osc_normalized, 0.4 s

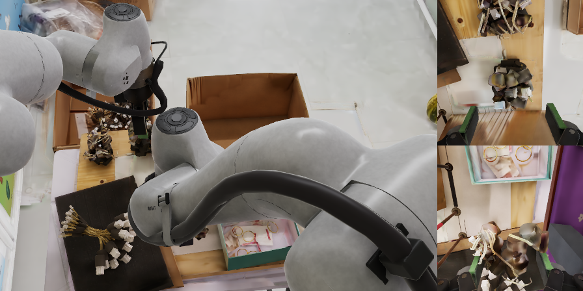R 322 22 124, -5 3 -100, -98 -17 4, 67. L 610 124 117, 0 0 -100, 100 5 0, 85. Camera -183 -49 1120, 58 -1 -81, -1 -100 0

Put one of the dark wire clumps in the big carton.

[0.236, -0.103, 0.354, 0.005, -0.066, -0.022, 0.37, 0.000, 0.000, 0.000, 0.000, 0.000, 0.000, -1.00]
